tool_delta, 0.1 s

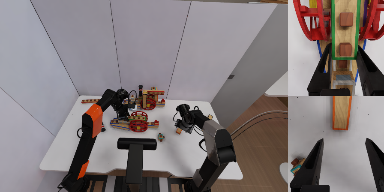R 281 729 401, 9 96 25, 86 5 -51, 59. L -82 708 464, 40 92 -1, -3 0 -100, 31. Camera 808, 3 72 70, 100 -4 0

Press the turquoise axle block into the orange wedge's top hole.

R501497511497500502501 L499500502499499500469
